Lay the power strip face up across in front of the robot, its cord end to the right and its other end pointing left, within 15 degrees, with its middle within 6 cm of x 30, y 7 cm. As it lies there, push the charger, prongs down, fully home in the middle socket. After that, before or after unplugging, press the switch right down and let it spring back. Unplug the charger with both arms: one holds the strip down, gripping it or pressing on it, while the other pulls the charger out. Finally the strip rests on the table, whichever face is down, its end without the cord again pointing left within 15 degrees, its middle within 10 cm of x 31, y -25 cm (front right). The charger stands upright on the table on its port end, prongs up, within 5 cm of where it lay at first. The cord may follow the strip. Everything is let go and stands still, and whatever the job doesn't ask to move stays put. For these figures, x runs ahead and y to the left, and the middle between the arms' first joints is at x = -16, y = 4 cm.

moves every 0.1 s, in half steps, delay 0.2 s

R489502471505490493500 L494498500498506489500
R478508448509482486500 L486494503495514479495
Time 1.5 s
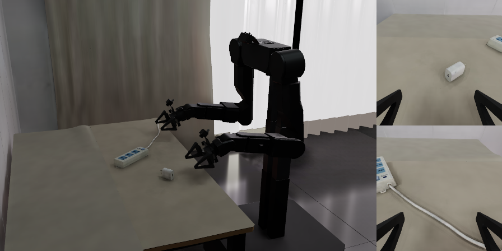C519 R458678750412536470467498595099e567674799 L498677639413536466464500593099e613675671

R468496440508482490500 L479480499491516484496
R465498445510482489500 L474474495488518485492
R470512442512480483500 L477482505492520480495
R468508446509482486500 L478480503493518485500
R468506446509482486494 L476482502493520485495
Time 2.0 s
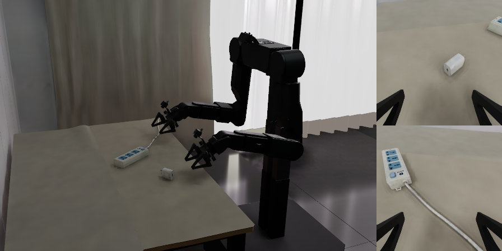C519 R455679736423549459451496587099e555674796 L496678639420554474475509596089e609673663

R470512442512480483494 L477492505494522481495
R468508446511482487500 L477488500493520483500
R466506445511482487500 L477496498496520482495
R472514443512480483500 L478504501495522479495
R470512447511482487500 L480504497494520481500
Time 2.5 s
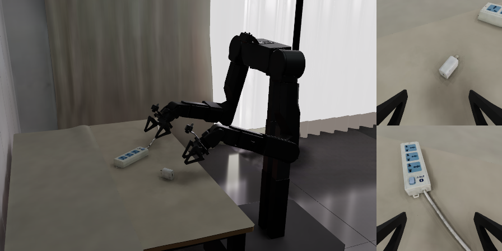C519 R449680720437561451436496577093e538671791 L491674640425564485493515599082e601670652

R468512446511482487500 L477502498496522482495
R473522439511480483500 L477506498495526477495
R476516453507488486500 L479504494496520482500
R479518458508490488500 L480502491497518484495
R483524460509486486500 L484508498498522482495
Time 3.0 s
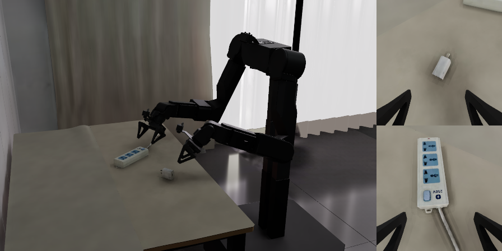C519 R443681706453571447424497564093e523665784 L486674640435576496514518597074e592664641

R483526460509488486500 L483508494496520482500
R483510477505496493500 L488504492498510489500
R492508493 L496504494474540497500
R497508501 L502508501449574499500e498428412
R499506502 L504506482436582500500e487408400
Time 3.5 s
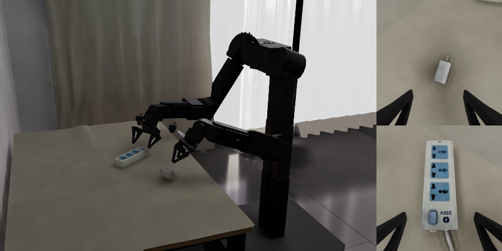C519 R441684699462576447419499558093e515660778 L483675643442581505538522590069e585656632

R499506502 L501500479436582500500
R497504501 L503504492441582500500
R499504502 L503504499441584498500
L505500498439584499500
L506494502438588501500
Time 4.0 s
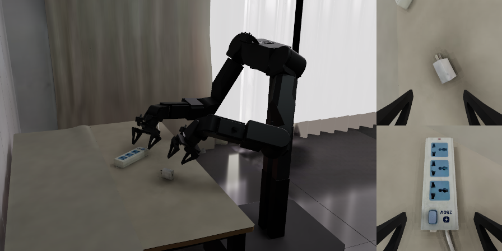C519 R441685700462576447419500558093e515660778 L482676640442582503581556518069e580637614

L510492514441590500500
L513498511439588499500
L516502510439588497500
L518508509440588495500
L518506502439586497500
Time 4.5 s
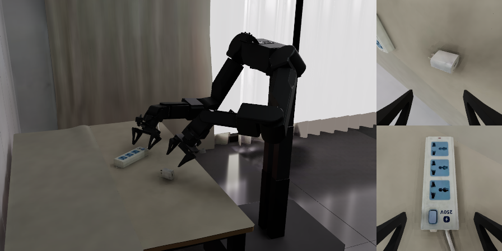C519 R441685700462576447419500558093e515660778 L480674640440580503556544429069e570612604

L520510499439582497500
L520510497440582495500
L517510495440582495500
L505512487466558488495
L494516487489534477495
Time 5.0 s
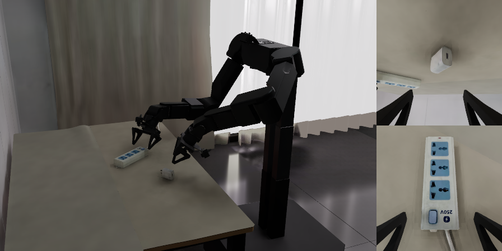C519 R441685700462576447419500558093e515660778 L482674643441581506481493402069e562595604

L480518472495522479492
L474514478497520484495
L483514477497514486500
L487516478496512488495
L489516483498514489495e481506512
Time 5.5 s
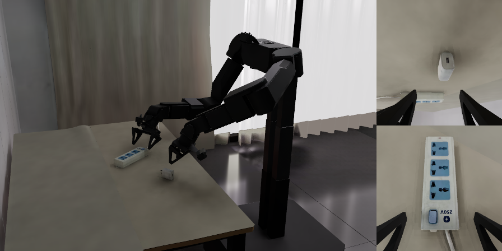C519 R441685700462576447419500558093e515660778 L481678643459589517453495412059e556588606

L486516485500514487500e478510513
L485514484499510491500
L486510485
L496510492
L502508494
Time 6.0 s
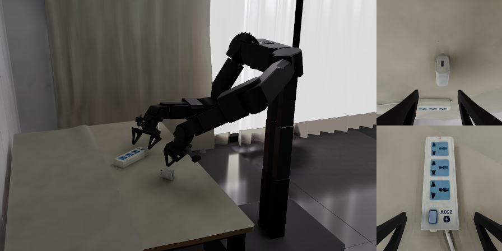C519 R441685700462576447419500558093e515660778 L478679641468592522443500418054e552588609

L502508494
L502508494
L502508494
L503508499
L502506501
L502506501
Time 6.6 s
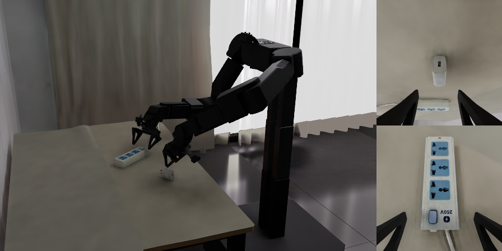C519 R441685700462576447419500558093e515660778 L478680641468592522443500418054e552589609

L503504499
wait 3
R496514494 L497514501
R493528489 L496528501
R495538490 L493538502
R498540489 L494540500500498500500
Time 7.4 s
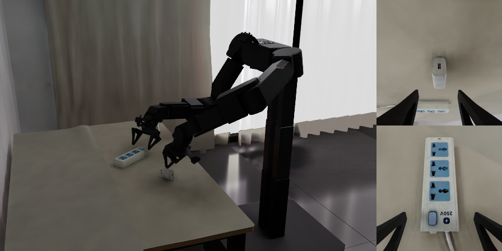C519 R440687699462576447419500558093e515660778 L478682641468592521443499418054e551590610

R500532489 L489542502
R499522491 L488548504
R500512494 L490540505
R502508494 L493528502
R502504494500500500479 L495516496500498500484
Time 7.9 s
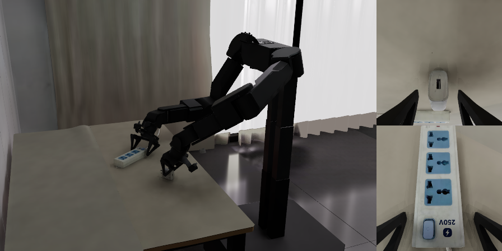C519 R439693698463577448419500558093e514659777 L475692643468592522444500417054e547596613

R502504494500500500479 L497510497500498500484
R502502494500498500460 L500506500500500500460
R502502494500498500460 L500502500500500500464
R501500496500500500460 L500502500500500500477
R501500496500500500460 L500502500500500500478
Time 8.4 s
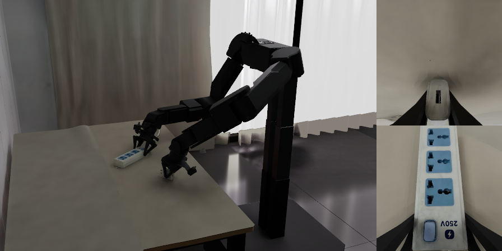C519 R439693698463577448419501558057e514659776 L474694642468592521444500417023e545598615

R501500496500500500460 L500502500500500500478
R503500497500500500460 L500502500500500500478
R509492499500490500490 L501470503511496498490
R517480500500480500490 L501440504524492498490
R513478507499482502490 L496426499525490502490
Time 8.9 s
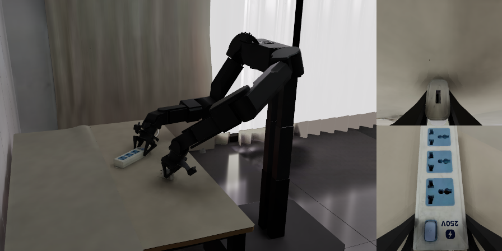C519 R440693696465577447417501556057e513659777 L475694644469592524445503417023e546598614

R508482513501482504490 L491416501528484504490
R513482511499480504490 L494410530535484502490
R518486509501480504490 L495438537536458488490e536500477
R518486509499480504490 L495462519536428470490e532512482
R521488507499478504490 L500478511538418465490
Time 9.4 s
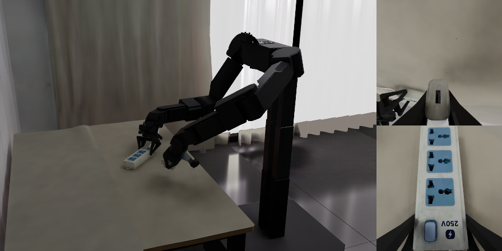C519 R447693696476577441408502539057e512658780 L475681646468586539466528410023e551596610

R519490511501480503490 L516496514538422460490
R520488509499480502490 L510490514537422462490
R518486509499480504490 L499480515536420466490
R518488509499480504490 L495478513534420465490
R518486509499480504490 L496482516536420464490
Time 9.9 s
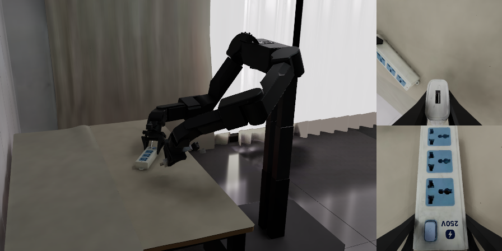C519 R455693697489577438402502520057e511657783 L475680645467586539551551431023e555600609

R517486506499478504490 L490484516536420466490
R517486506499478504490 L485486512536418466490
R517488506499480504490 L490472522536446477490
R518492509499480502490 L495458538537476492490
R520494509499480502490 L500452559539486497490e521536501
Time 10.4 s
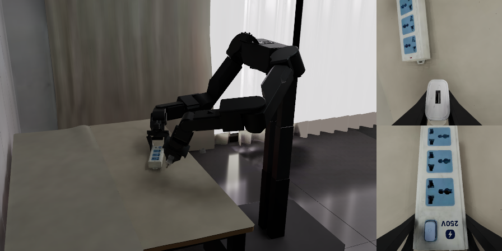C519 R462692697501577436400501500057e509655786 L477679649468584544593537497023e557609609

R516492508499480502490 L502458565537488496490e519542505
R506492506499488502490 L504474554528494499490
R506494506499490502490 L503476556524498498490
R514494507497484501490 L504466565531494496490
R510496508500488500490 L503472556526498499490
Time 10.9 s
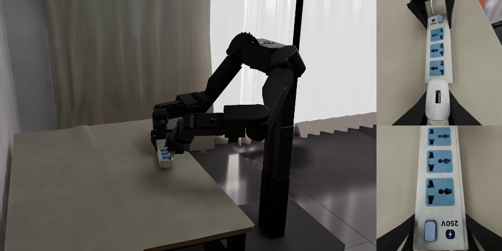C519 R468691697511577437401500484057e507653787 L478673661467572561594529516023e560617610

R508494507500488500490 L508482556525498496490
R515492505499484502490 L506476561532496493490
R519494507499486502490 L505480570539496491490
R519494507497492501490 L505492563540496489490
R510496508 L499494532523496495490
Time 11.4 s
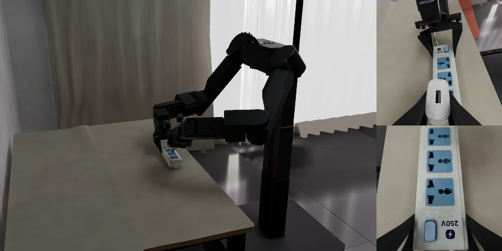C519 R474692698520577439405501470057e506652787 L480670677470555578595516526023e561623613

R509498505 L498498518519494494490
R509502505e500496513 L498490518524496494490
R509504505e497496514 L498494525524496492490
R506502508 L498496518517496493490
R502502507 L496502505507498498490
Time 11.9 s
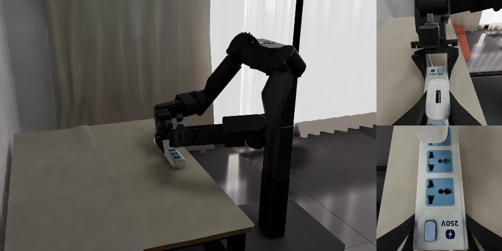C519 R476692698521577439405501469057e506652788 L482671685472540587595503530023e560628616

R501504504 L495504496
R500506506 L493504495
R501508504 L496506499
R502512507 L496508499
R502514507 L496510499
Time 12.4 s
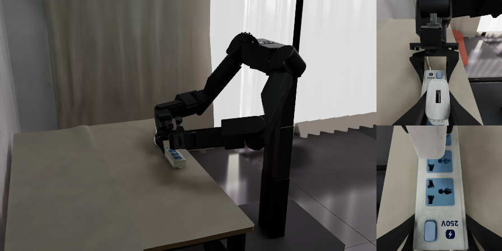C519 R475692698520576439405499469057e506652788 L481673686472539588595501530023e559630618

R502510505 L496504499
R504508506 L496498499
R502504507 L496494499
R502504507 L496492499
R502504507 L496492499
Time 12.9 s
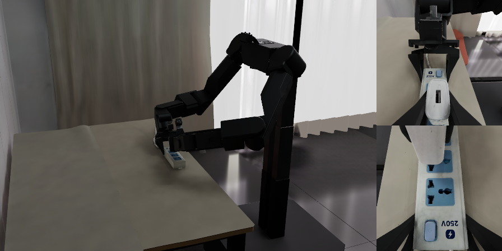C519 R475693698519576438405499469057e506652788 L481675686472539588595500531023e559631619

R502504505 L496492499
R502504505 L496492499
R502504505 L496492499
R502506505 L498494499
R502506505 L498496499
R502506505
R502504505
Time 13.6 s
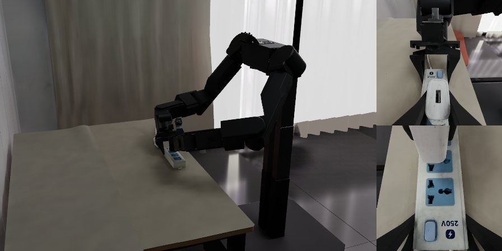C519 R475693698520576438405499469057e506652789 L481675686471538588595501531023e559631619

R501504503
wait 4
L507500498
L511500498
L517502495
L515508499
L512514496
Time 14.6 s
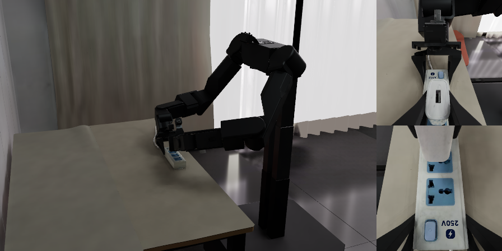C519 R476693698520576438405499469057e506652789 L481674686471538588595501531023e559631619

L508514496
L506514496
L507510498
L507510498
L507510498
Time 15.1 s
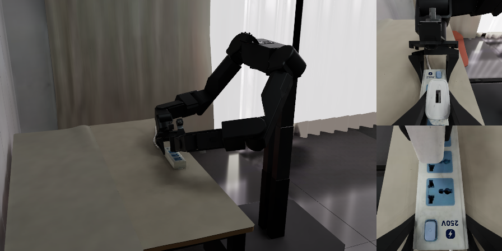C519 R476693698520576438405499469057e506652789 L482675686471537588595501530023e560632619

L505510498
L505506498
L503504499
L503504499
L501504496
L501502496
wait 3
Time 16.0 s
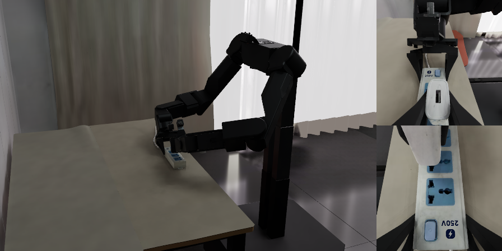C519 R476693698520576438405499469057e506652789 L483676686471538588595501531023e560632619

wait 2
L503504499
L506510496
L506510496
L503512499
L499512502
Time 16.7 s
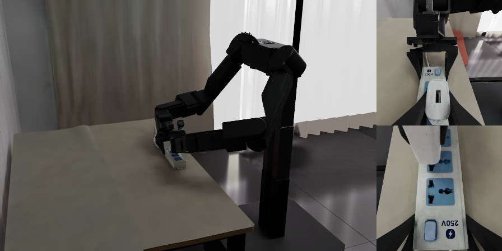C519 R476693698520576438405499469057e506652789 L483677686471538588595501530023e561632619

L499514502
L499518502
L499514502
L501510503
L501510504
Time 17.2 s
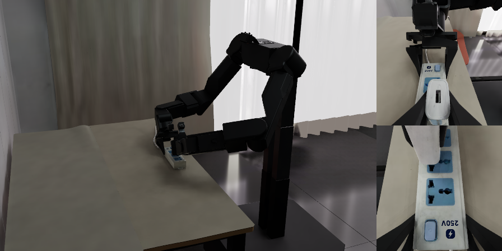C519 R476693698520576438405499469057e506652789 L483679685471537588595502531023e561632619

L501510504
L501510504
L501510504
L501510504
L501508504
L502508505
L503508503
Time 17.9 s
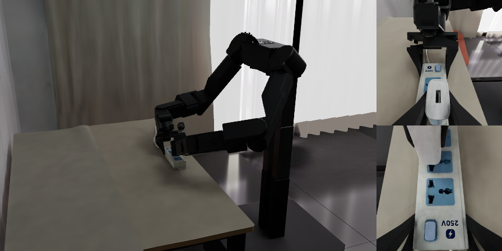C519 R476693698520576438405499469057e506652789 L483679685471537588595502531023e561633619

L504508501
L504508501
L504508501
L504508501
hold
L497488497
L497488497
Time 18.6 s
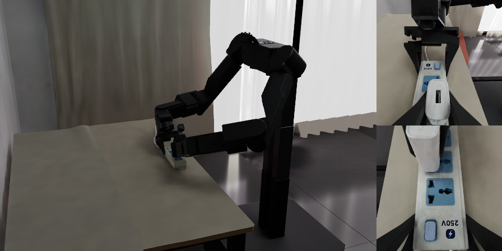C519 R476693698520576438405499468057e506652789 L484681685471538588595500531023e561633620

L496494499
L496500501
L496504499
L496510499
L496514499
L496514499
